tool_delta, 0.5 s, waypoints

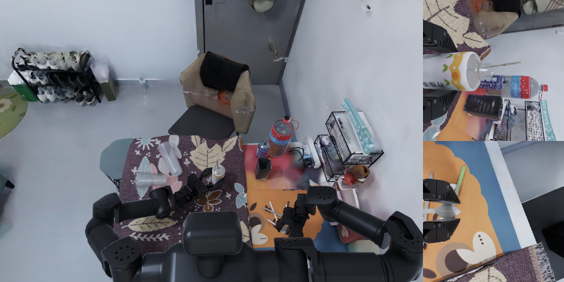R 337 1174 298, -2 100 -9, -94 1 33, 27. L 47 1168 574, 71 26 65, 67 0 -74, 63. Camera 1245, 1 83 55, 100 -1 0

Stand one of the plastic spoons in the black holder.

R425553397486537552473 L500500500500500500496
